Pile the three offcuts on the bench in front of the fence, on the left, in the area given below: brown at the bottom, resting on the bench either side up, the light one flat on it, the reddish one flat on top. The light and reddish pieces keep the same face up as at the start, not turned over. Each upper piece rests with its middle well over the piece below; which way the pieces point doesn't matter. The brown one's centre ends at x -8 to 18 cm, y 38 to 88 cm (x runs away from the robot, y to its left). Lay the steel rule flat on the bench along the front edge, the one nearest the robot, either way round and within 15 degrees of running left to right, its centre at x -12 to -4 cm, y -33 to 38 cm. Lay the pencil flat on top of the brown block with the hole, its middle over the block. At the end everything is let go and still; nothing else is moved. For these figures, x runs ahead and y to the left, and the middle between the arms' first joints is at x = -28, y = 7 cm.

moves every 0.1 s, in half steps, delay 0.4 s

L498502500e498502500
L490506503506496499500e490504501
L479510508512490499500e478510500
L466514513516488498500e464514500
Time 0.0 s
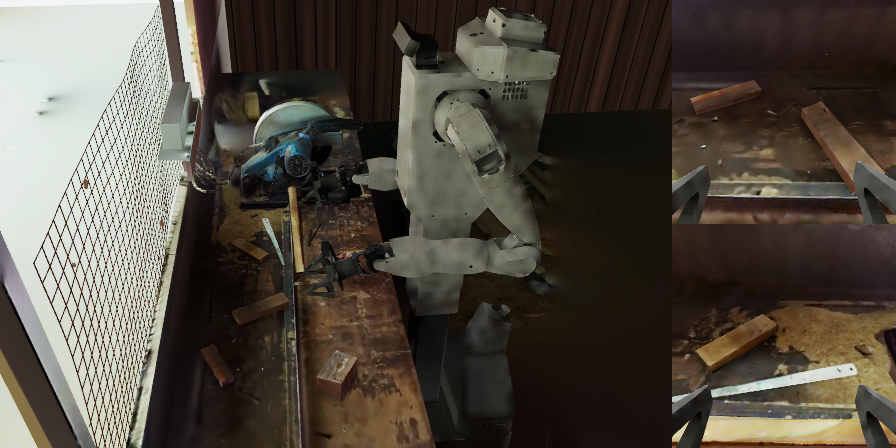C536 R472801712408538490489500599089e630788724 L484799589407536489490503599089e641789613

L458520518521486496500e454518499
L454526519523482492500e446520498
L450532531525484489500e438520495
L448534537524484486500e432520495
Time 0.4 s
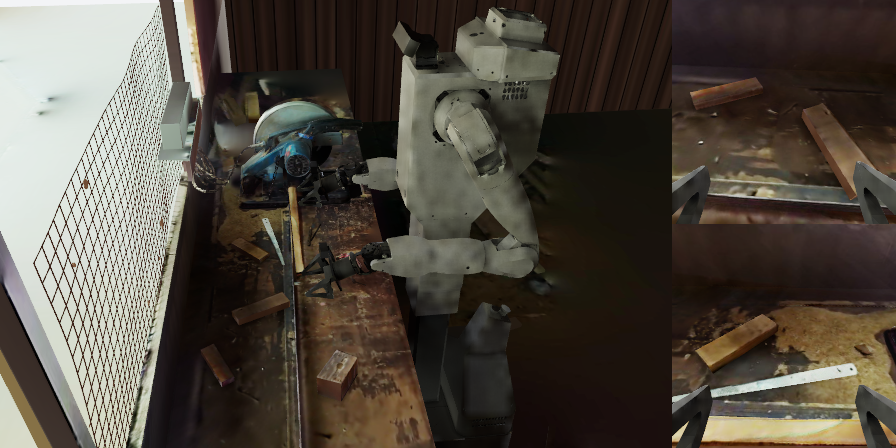C536 R472801712408538490489500599089e630788724 L481801591408537487484495599089e637790613

L449536541522486482500e430520495
L453538547522488480500e428518494
L458538552520490478500e428514494
L464536553517494476500e430512495
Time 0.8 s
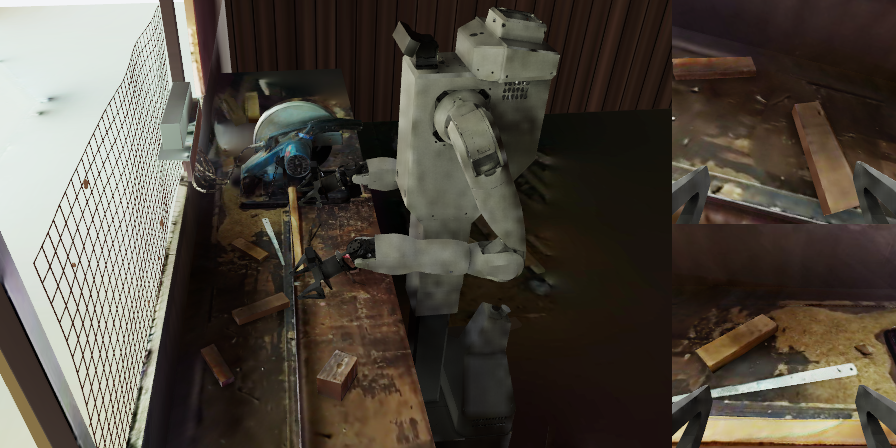C536 R472801712408538490489500599089e630788724 L472808596414548482469481593089e627794612

L468532555513496475500e432510495
L473524549509498477500e438508495
L479520546506500481500e446504494
L484514535504502484500e456502495
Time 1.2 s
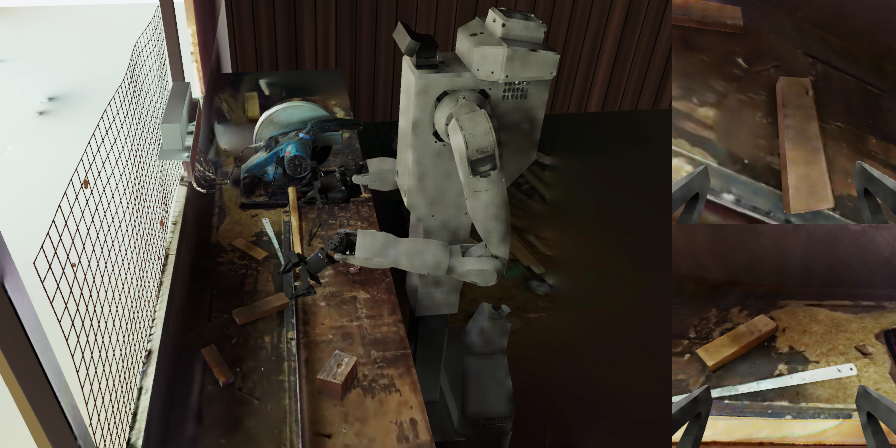C536 R472801712408538490489500599089e630788724 L465817606425564484458473587089e614797612

L489512525503502486500e468502497
L493508513501500492500e478500498
L495502506e490500499
hold
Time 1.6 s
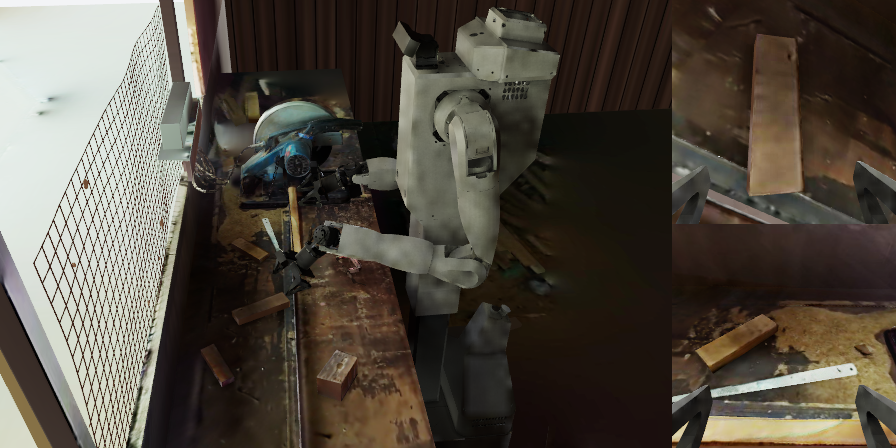C536 R472801712408538490489500599089e630788724 L462821616436575487453475585089e604798611

hold
hold
hold
L487516493496502498500
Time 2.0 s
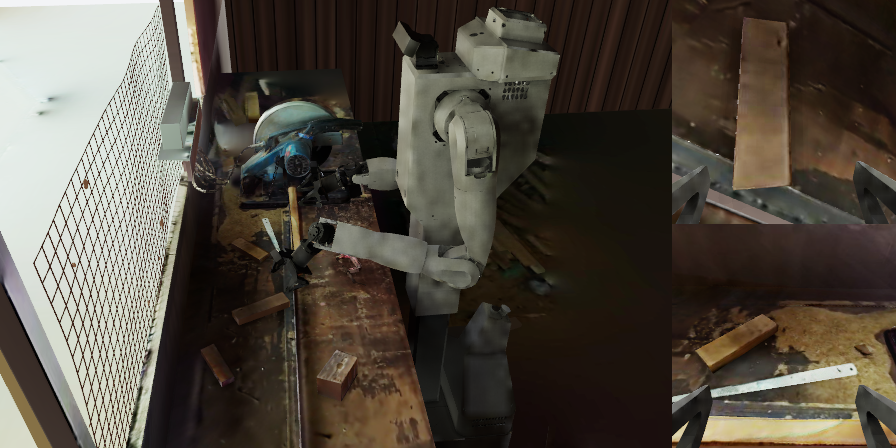C536 R472801712408538490489500599089e630788724 L461822618439578487453476585089e600798610

L472532483492502495500
L460540478489502493500e459500510
L456536477487502495500e454500517
L458540481489500493500
L461544492489502493500
L461544488485502492500
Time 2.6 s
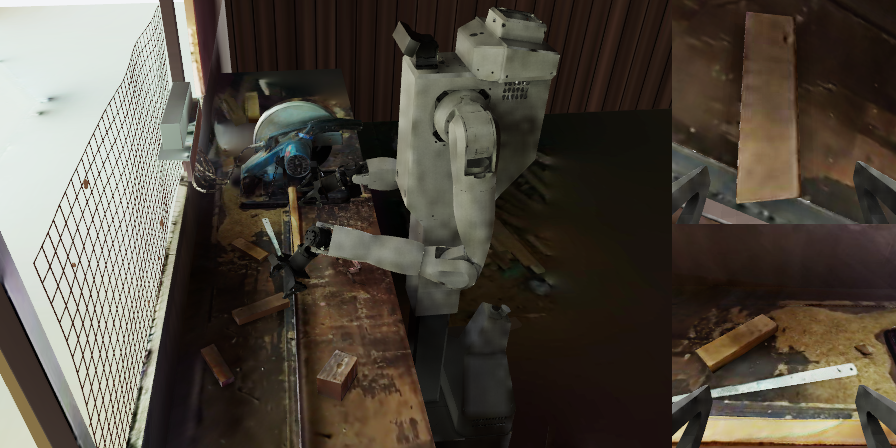C536 R472801712408538490489500599089e630788724 L457828614441579484453483587089e596798610

L463542486483502492500e452496519
L469534487488500495500e463496524
L477528491494498495500
L487514511500500498460
